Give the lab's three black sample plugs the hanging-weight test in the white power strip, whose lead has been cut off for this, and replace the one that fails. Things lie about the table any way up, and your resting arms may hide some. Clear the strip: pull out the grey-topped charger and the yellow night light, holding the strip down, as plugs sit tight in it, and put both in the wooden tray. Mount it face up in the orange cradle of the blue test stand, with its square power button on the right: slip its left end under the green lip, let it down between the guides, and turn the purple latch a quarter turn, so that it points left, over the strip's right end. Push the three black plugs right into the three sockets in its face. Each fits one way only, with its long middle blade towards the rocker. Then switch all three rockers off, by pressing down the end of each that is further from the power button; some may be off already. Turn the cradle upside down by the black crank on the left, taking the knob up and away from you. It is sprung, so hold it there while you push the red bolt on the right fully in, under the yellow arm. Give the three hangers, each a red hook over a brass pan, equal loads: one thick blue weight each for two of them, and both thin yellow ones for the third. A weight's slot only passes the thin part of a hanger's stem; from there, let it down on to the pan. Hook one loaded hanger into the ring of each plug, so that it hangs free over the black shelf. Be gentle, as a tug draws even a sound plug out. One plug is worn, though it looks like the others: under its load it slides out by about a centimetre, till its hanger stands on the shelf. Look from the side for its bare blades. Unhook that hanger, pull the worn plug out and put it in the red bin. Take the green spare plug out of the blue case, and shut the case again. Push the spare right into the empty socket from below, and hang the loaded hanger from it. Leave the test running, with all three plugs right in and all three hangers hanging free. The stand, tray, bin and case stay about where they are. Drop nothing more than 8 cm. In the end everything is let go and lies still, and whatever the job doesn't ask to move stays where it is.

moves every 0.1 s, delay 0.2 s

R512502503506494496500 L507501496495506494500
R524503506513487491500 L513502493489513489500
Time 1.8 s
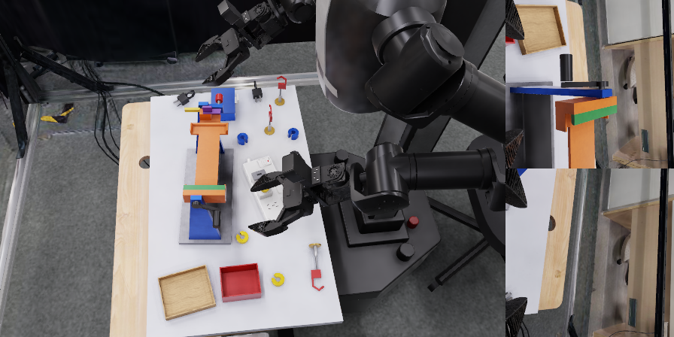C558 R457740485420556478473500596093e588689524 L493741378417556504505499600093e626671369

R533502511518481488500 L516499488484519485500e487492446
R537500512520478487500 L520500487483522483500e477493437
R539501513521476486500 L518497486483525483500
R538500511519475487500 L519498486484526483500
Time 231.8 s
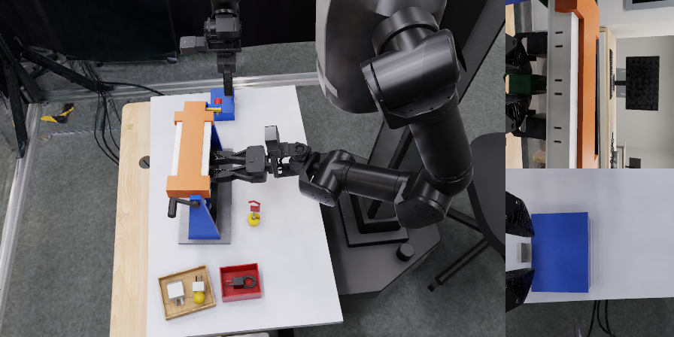C558 R480774499500600500496500600034e527671554 L464745411401513500500499600022e593698371

L499495500e495500490
L498495502
L498495502
L498495501
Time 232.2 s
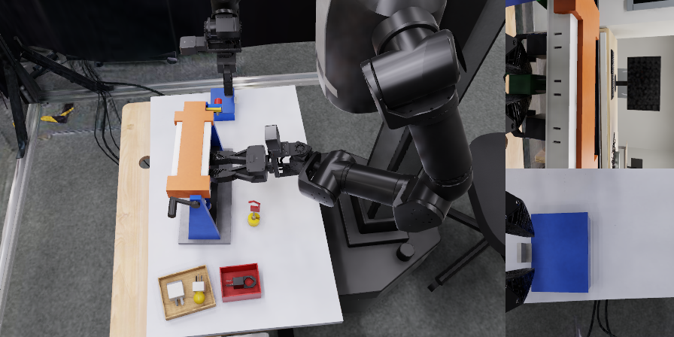C558 R480774499500600500496500600034e527671554 L464745411401513500500500600022e592698369

L498495501
L499495501
L499496501
L499497500
L499497500
L499497500
L498500500
L498503500
L498505500
L499504500
L500504500e493501494
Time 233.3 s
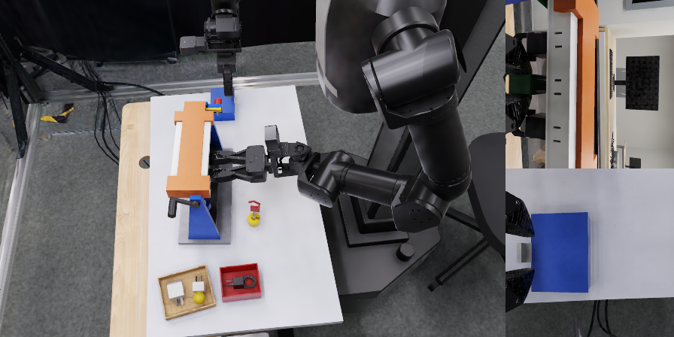C558 R480774499500600500496500600034e527671554 L464745411401512500500499600022e591698369

L501502500e494500492
L501500500
L501497500
L501495500
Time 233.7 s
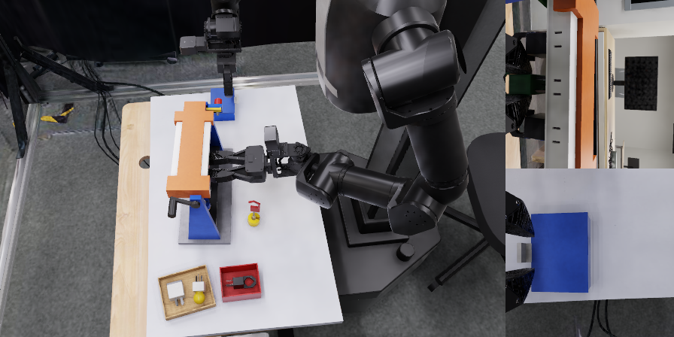C558 R480774499500600500496500600034e527671554 L463745411401512500500499600022e590699367

L501496500
L500497500
L499497500
L499497500
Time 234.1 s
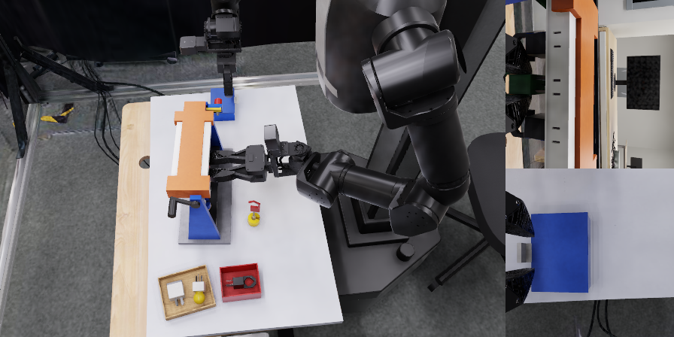C558 R480774499500600500496500600034e527671554 L464744411401513500500500600022e590698366

L500497500
L500497500
L499497500
L499497500
L498494500500500502490
L498491500500500503490
L498491500500500503490
L496489500500500504490
L495486500500500505490
L495486501501499504490
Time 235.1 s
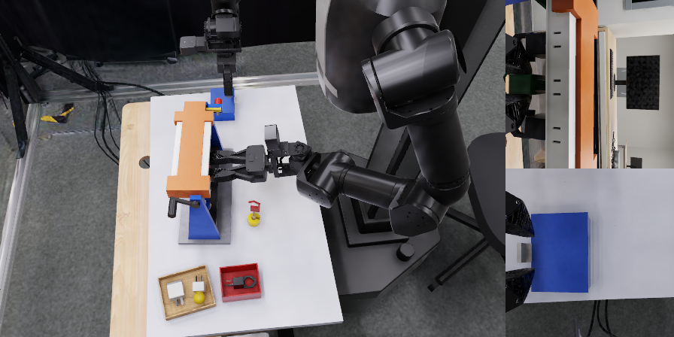C558 R480774499500600500496500600034e527671554 L464744411401513500501500600022e590698366

L496484501501499504490
L496482501501500504490e496500494
L500500500500500500490
L500500500
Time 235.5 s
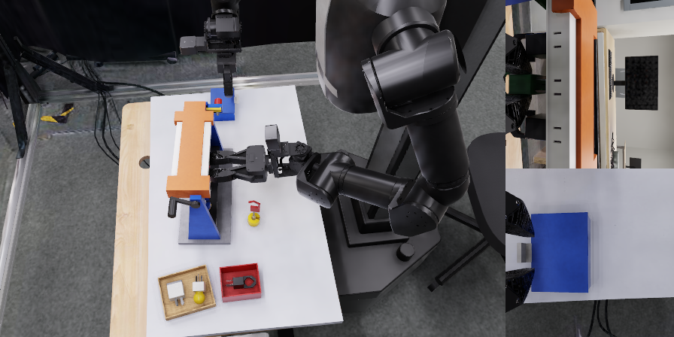C558 R480774499500600500496500600034e527671554 L464744411401512500500501600022e590698366

hold
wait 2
L498501500
L496504500502500500490
L496504500
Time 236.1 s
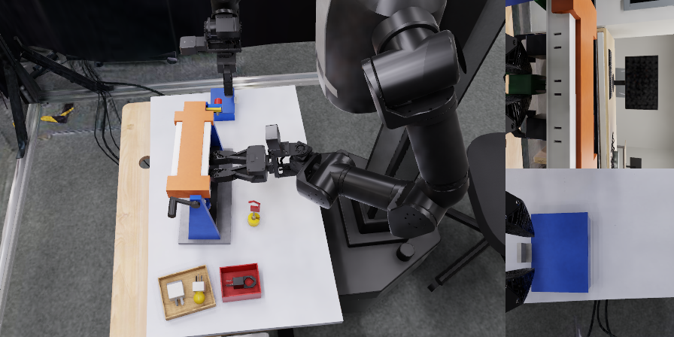C558 R480774499500600500496500600034e527671554 L464744411401512500500501600022e589698365

L498504500
L500504500
L500501500
L500499500
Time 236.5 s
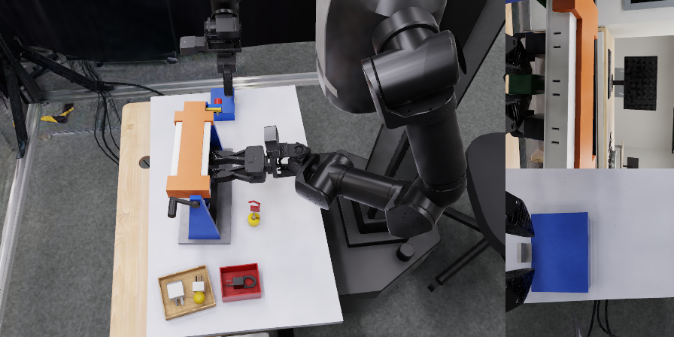C558 R480774499500600500496500600034e527671554 L463744411401511500500499600022e588699366

L500497500
L500496499
L500496499
L500496499
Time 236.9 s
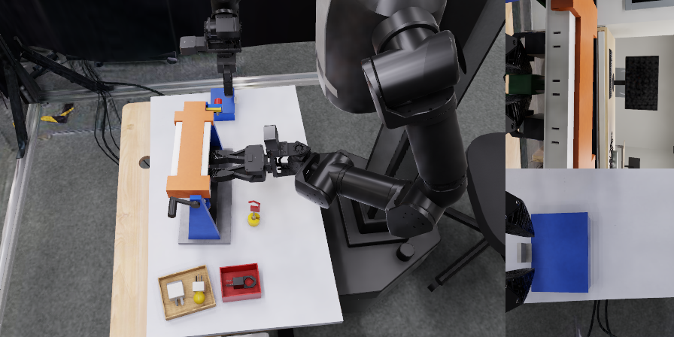C558 R480774499500600500496500600034e527671554 L463744411401513501500499600022e589698365

L499497499
L499497499
L498496499
L498496499
L498497499
L498497499
L498494499500500502490
L497491499500500503490
L497490499500499503490
L496488499500499504490
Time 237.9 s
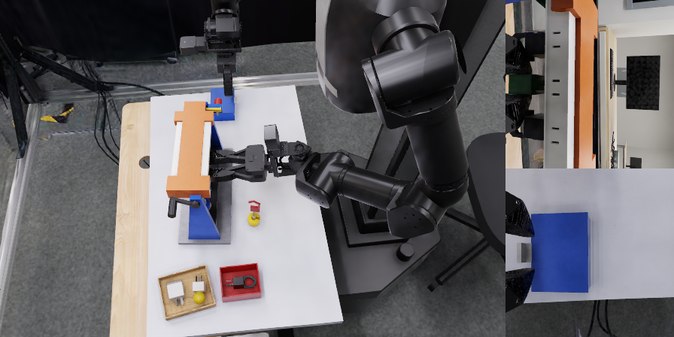C558 R480774499500600500496500600034e527671554 L464744411401513501500499600022e589698365

L494485499500500505490
L494485499501500504490
L494483500501500504490
L494482500501500504490
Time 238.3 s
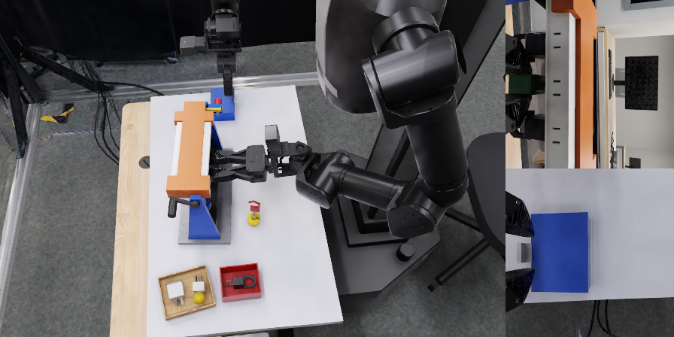C558 R480774499500600500496500600034e527671554 L464744411401512500500500600022e589698365

L500500500500500500490
hold
hold
L499498500
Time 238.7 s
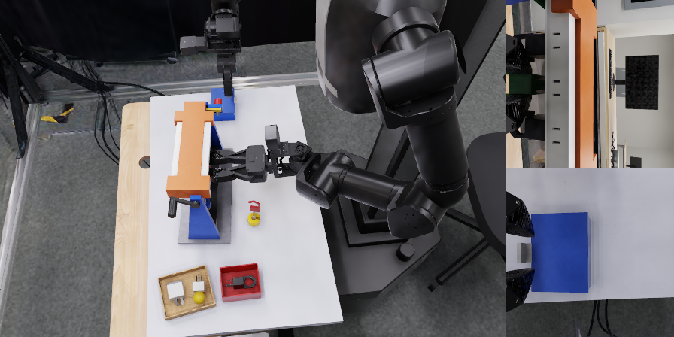C558 R480774499500600500496500600034e527671554 L464744411401512501501500600022e589698365

L499498500
L498501501
L497504502
L497505502
L499505502
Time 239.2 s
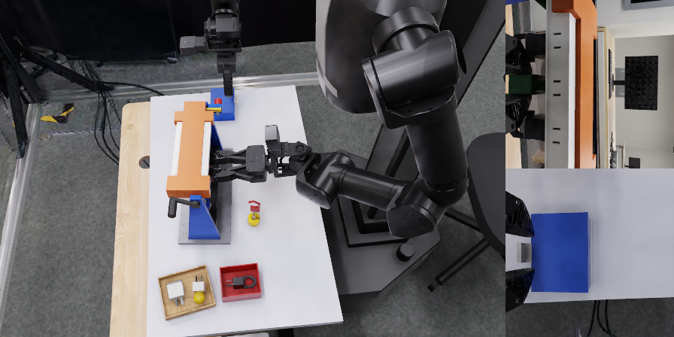C558 R480774499500600500496500600034e527671554 L464744411401512500500500600022e589698365

L500504501
L501502501
L501499501
L501497501
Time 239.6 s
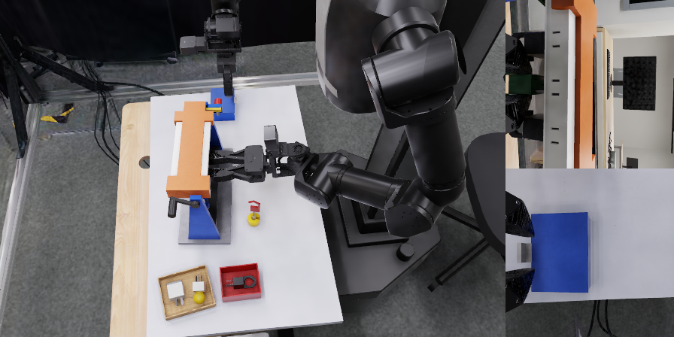C558 R480774499500600500496500600034e527671554 L463744411401511500500500600022e588699366

L501496501
L501496501e498499494
L500497501e497500495
L499497501
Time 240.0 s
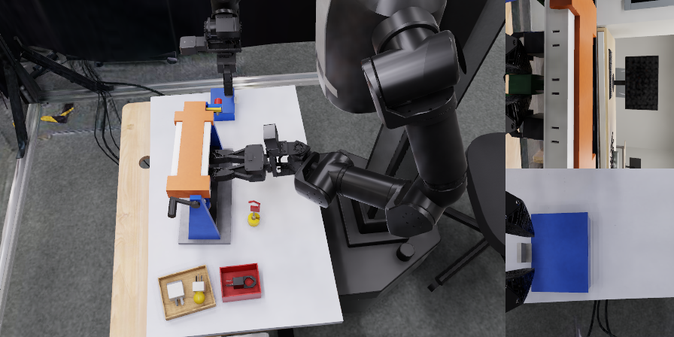C558 R480774499500600500496500600034e527671554 L463744411401513500500500600022e588699365

L499497501
L499497501
L499497501
L499497501
L499497501
L498494501501500502490
L497491500
L497491500
L496489500500500503490
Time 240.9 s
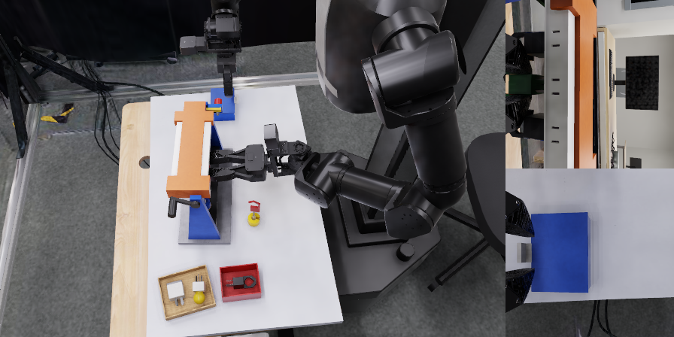C558 R480774499500600500496500600034e527671554 L463744411401512500500500600022e588698364

L495486500500500505490
L495485500500500505490
L500500500500500500490
hold
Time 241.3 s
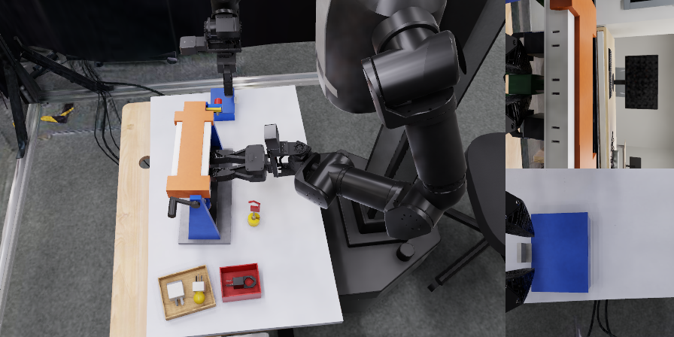C558 R480774499500600500496500600034e527671554 L464744411401512501501501600022e588698364

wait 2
L499502500
L500505500
L500506499501500500490
L500506499
L500506499
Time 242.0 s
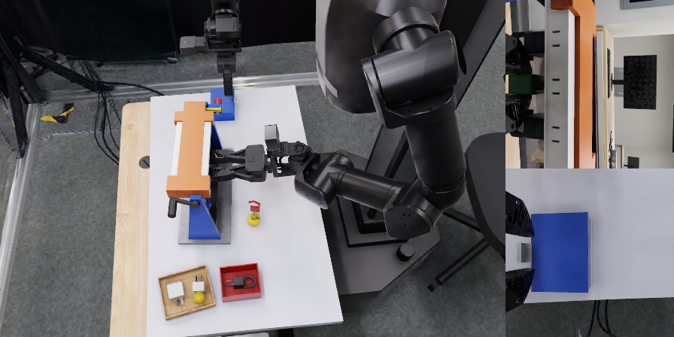C558 R480774499500600500496500600034e527671554 L463744411401511501501500600022e588699365

L501504499
L501501499
L501499499
L501497499
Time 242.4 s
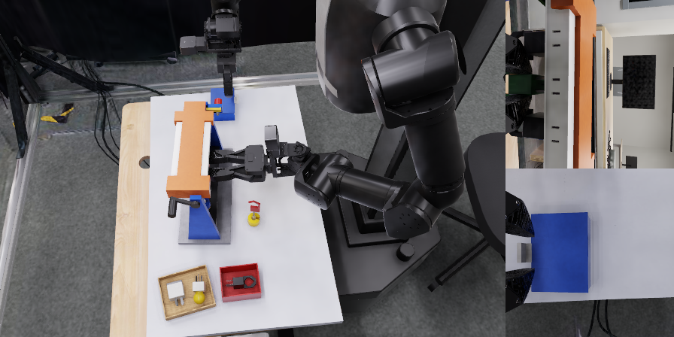C558 R480774499500600500496500600034e527671554 L463744412401511501501499600022e587699365

L501498499
L501498499
L500498499
L500498499
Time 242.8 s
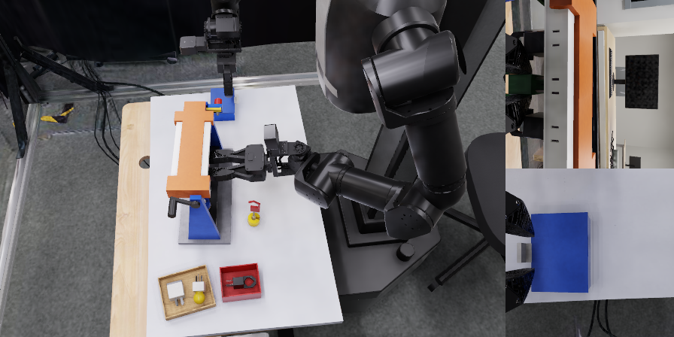C558 R480774499500600500496500600034e527671554 L463744412401512501501500600022e588698364

L500498499
L500498499
L500498499
L500498499
L499495499
L498493499500499502490
L498493499
L496490499501499504490
L495487499501499504490
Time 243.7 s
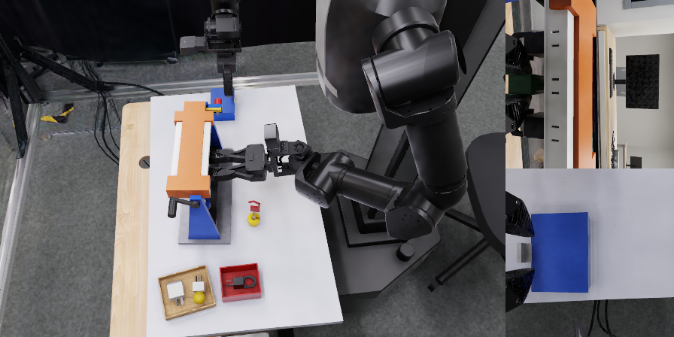C558 R480774499500600500496500600034e527671554 L464744411401513501501500600022e588698364

L500500500500500500490
L500500500500500500490
L503511499
L504511498
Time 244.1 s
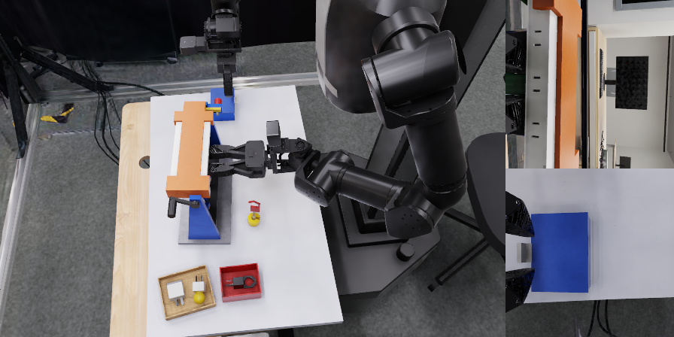C558 R480774499500600500496500600034e527671554 L463739412400508500500499600022e588698364

L504511498
L504512498499500497490
L504513498499500497490
L504513498499500497490
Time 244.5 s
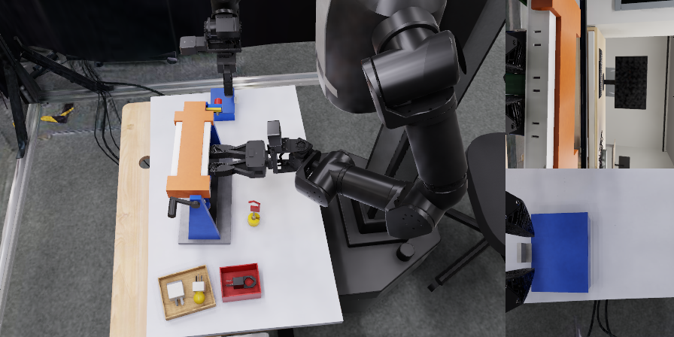C558 R480774499500600500496500600034e527671554 L463738412400507500500499600022e588698364

L503513498499500497490
L503513498499500497490
L503513498499500497514
L503513498499500497506
L503513498499500497500
L504513499499500497500
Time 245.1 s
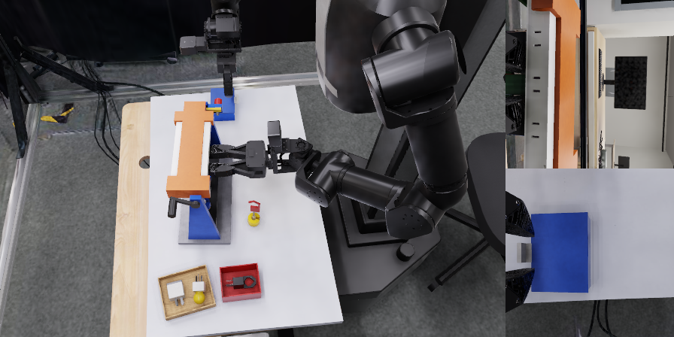C558 R480774499500600500496500600034e527671554 L463738412400507500500498600025e588698364

L504512499499500497500
L503512499499500497500
L504514499498500495500
L505516498498500493500
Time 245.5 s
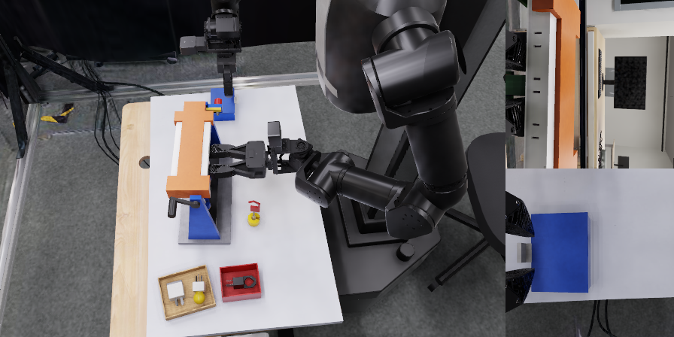C558 R480774499500600500496500600034e527671554 L463738412400507500500498600028e588698364

L506517498498499492500
L506518497498499492500
L506518498499500493500
L506517498499500495500
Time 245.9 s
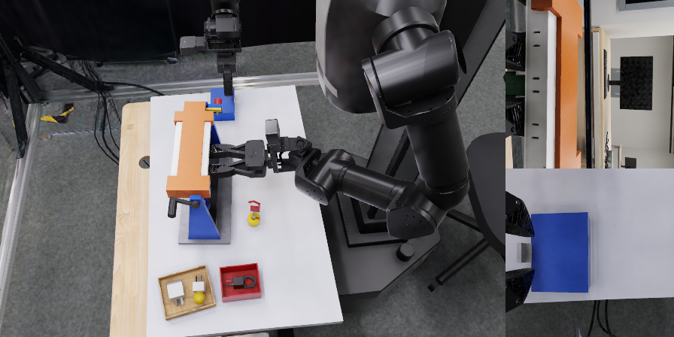C558 R480774499500600500496500600034e527671554 L463739412401511500500500600028e589698363

L506517498498500496500
L506517498498500496500
L506517498498500495500
L506517498499500495500
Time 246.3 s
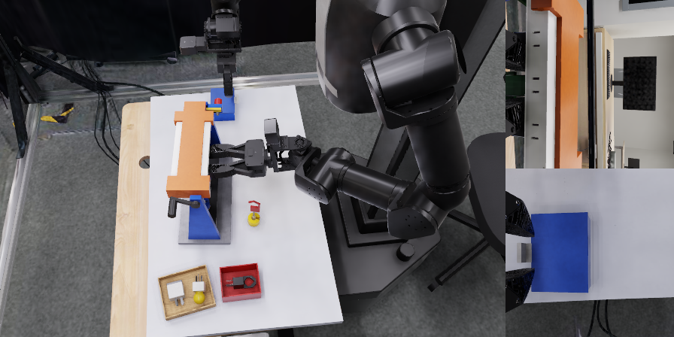C558 R480774499500600500496500600034e527671554 L463739412401512500500499600028e589698363

L506516498499500496500
L506516498499500496500
L506517498498500496500
L506517498498500496500
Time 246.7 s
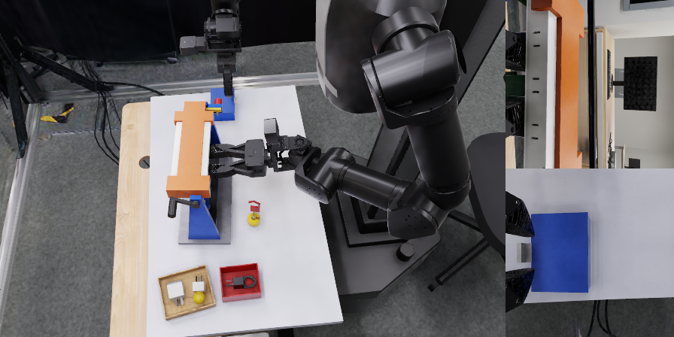C558 R480774499500600500496500600034e527671554 L463739412401513500500499600028e590698363

L506517498498500496500
L506517498499500495500
L506517498499500495500
L506516498498500496500
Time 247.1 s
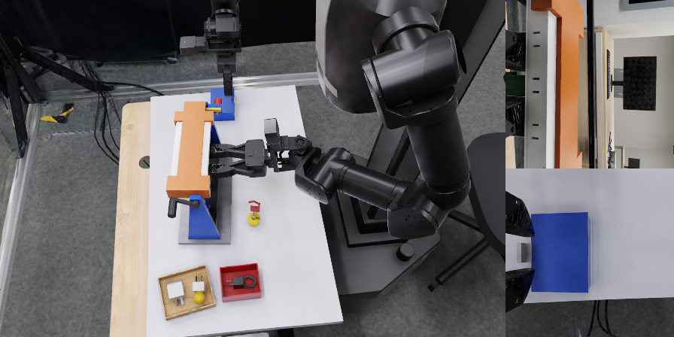C558 R480774499500600500496500600034e527671554 L463739412401512500500499600028e590698363

L506517498498500496500
L506517498498500496500
L505517498499500496500
L505517498499500496500
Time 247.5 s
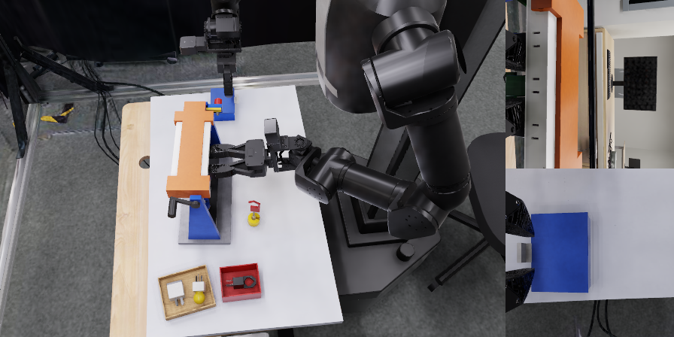C558 R480774499500600500496500600034e527671554 L464739412401513500500499600028e590698363

L505517498498500495500
L505517498498500495500
L505516498499500496500
L506516498499500496500
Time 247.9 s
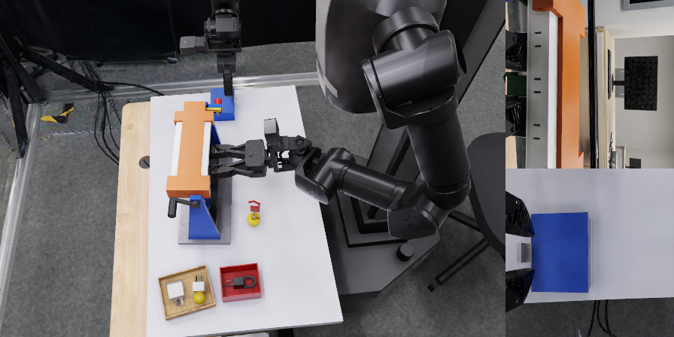C558 R480774499500600500496500600034e527671554 L463739412401513500500500600028e590698363

L506517498498500496500
L506517498498500496500
L506517498498500496500
L506517499499500496500
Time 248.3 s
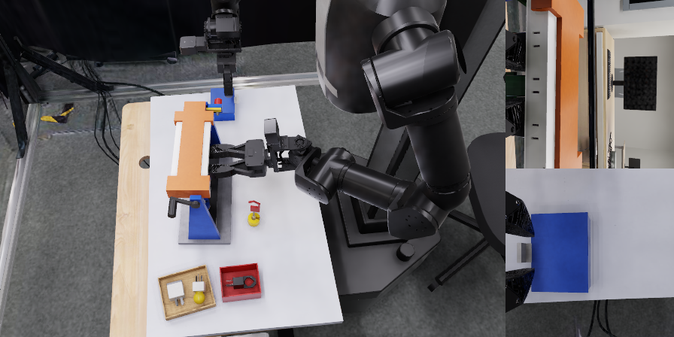C558 R480774499500600500496500600034e527671554 L463739412401513500500499600028e590698363

L507518500499500495500
L506518500499500495482
L506517500499500495482
L506516499498500496486
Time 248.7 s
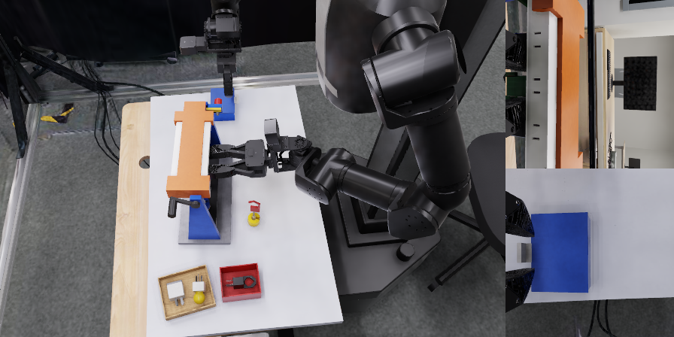C558 R480774499500600500496500600034e527671554 L464739412401513500500499600026e590698363

L506516499498499496489
L506516499499500496489
L506516499499500496489
L506516499499500496490
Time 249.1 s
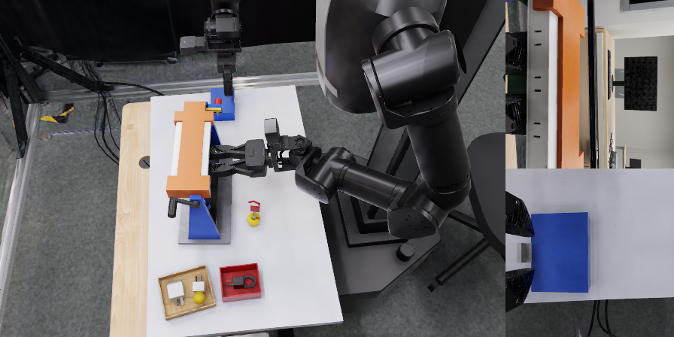C558 R480774499500600500496500600034e527671554 L464739412401513500500500600022e590698363

L506516499498500496490
L506516499498500496490
L506516499499500496490
L506516499499500496490
L506516499499500496490
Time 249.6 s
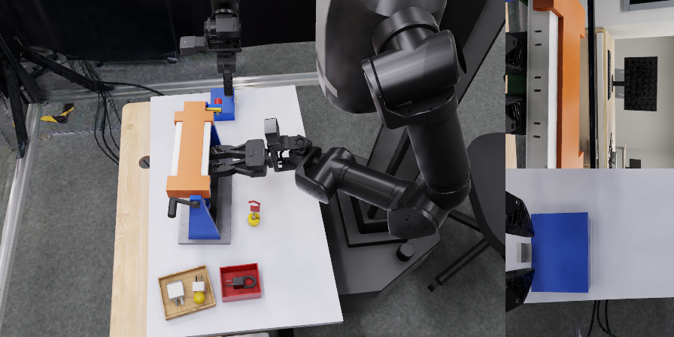C558 R480774499500600500496500600034e527671554 L464739412401513500500499600022e590698363

L506516499499500496490
L506516499499500496490
L506516499499500496490
L506516499498500496490
L505516499498500496490
L505516499499500496490
L506516499499500495490
L506516499499500495490
L505516499499500496490
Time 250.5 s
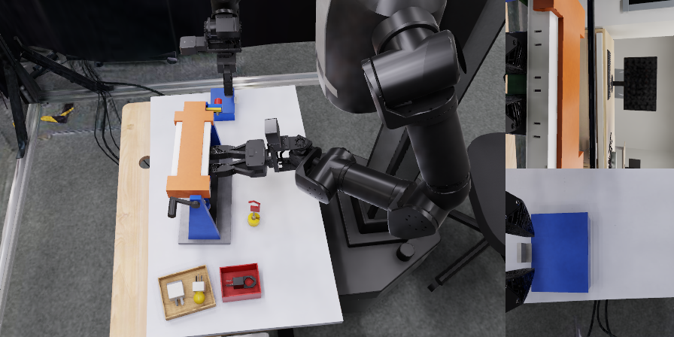C558 R480774499500600500496500600034e527671554 L464739412401513500500500600022e590698363

L505516499499500496490
L506516499498500496490
L506516499498500496490
L505516499499500496490
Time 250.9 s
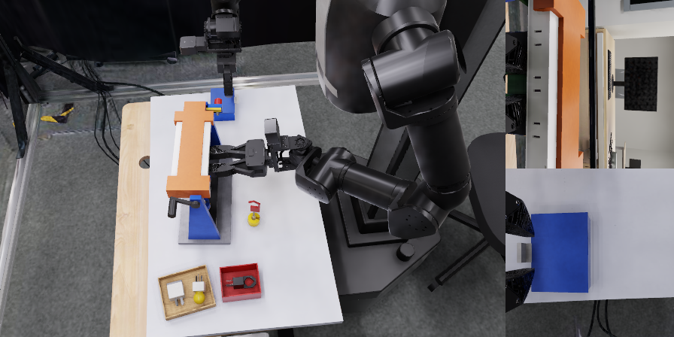C558 R480774499500600500496500600034e527671554 L464739412401513500500499600022e590698363

L505516499499500496490
L505516499499500496490
L505516499499500496490
L506516499499500496490
L506516499499500496490
L505516499499500496490
L504515499498500497490
L504515499498500498490
L503514499499500498490
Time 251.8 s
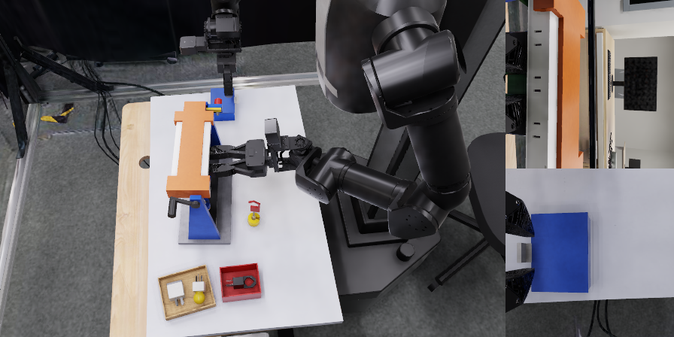C558 R480774499500600500496500600034e527671554 L464739412401513500500499600022e590698363

L502513499499500499490
L502511499
L503510500499500497490
L503508500499500497490
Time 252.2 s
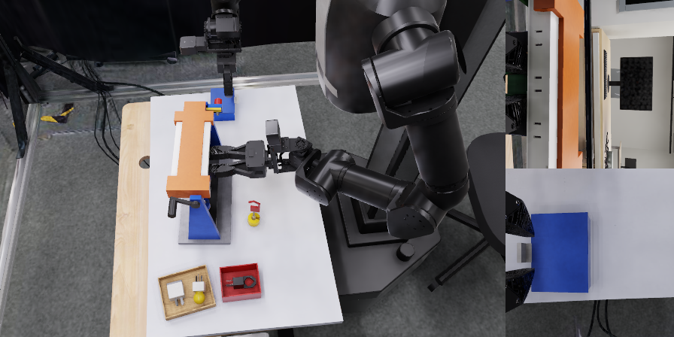C558 R480774499500600500496500600034e527671554 L463739412400510500500500600022e589698364

L503506500499500497490
L503505500
L503504499
L503504499
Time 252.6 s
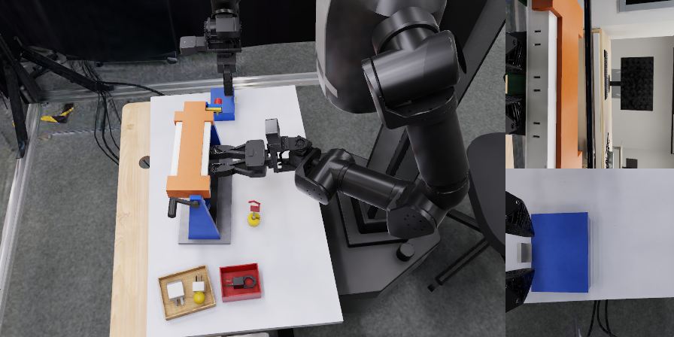C558 R480774499500600500496500600034e527671554 L463739412401511500500500600022e589698363

L502502499
L502501499
L502499499
L500500500
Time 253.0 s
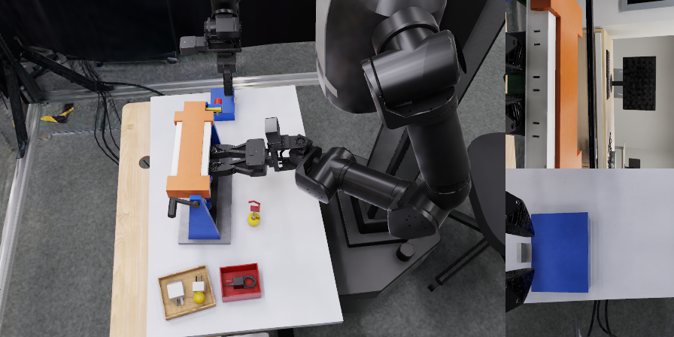C558 R480774499500600500496500600034e527671554 L464739412401512500500500600022e590697363

hold
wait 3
L500501500
L500501500501500501514
L500501500501500500506
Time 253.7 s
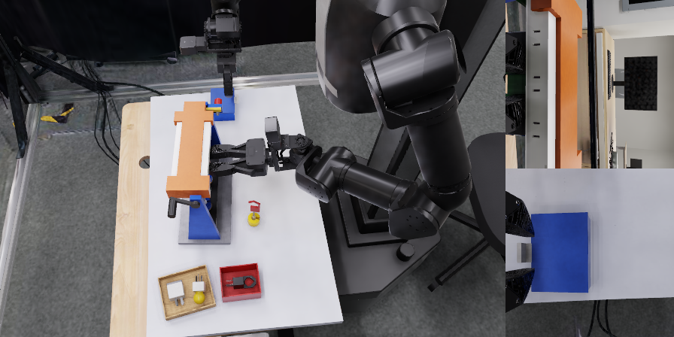C558 R480774499500600500496500600034e527671554 L464739412401513500500501600022e590697363

hold
L500503499
L500503499
L500503499
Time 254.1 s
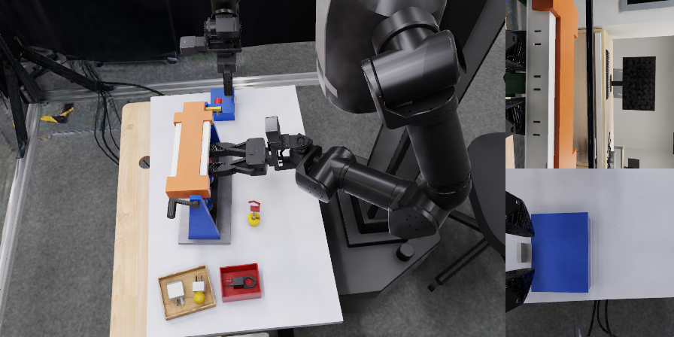C558 R480774499500600500496500600034e527671554 L464738412401512500500500600028e590697363

L511504499
L522506500
L533509500
L540513500500501497500
L551523494499502494500
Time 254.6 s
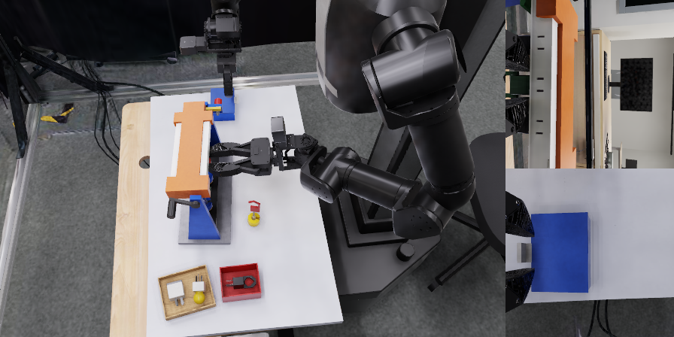C558 R480774499500600500496500600034e527671554 L469737412400510499499499600028e594695361

L560533488499504492500
L565538483498505492500
L566541480497505492500e524477484
L564545478497505491500e519481488
